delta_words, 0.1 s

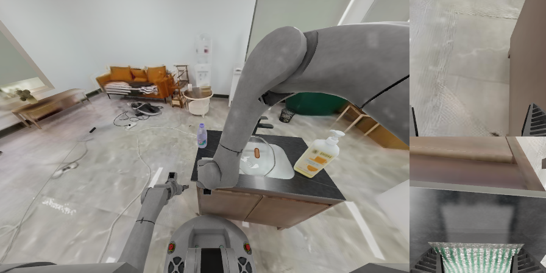R 18 613 394, 3 82 57, -100 0 5, 76. L -184 823 396, 3 86 51, 100 -3 -2, 119. Base. Camera 640, 0 66 75, 100 0 0

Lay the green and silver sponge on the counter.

R right 0 tipaway 0 close 1 L tipaway 0 B500500500
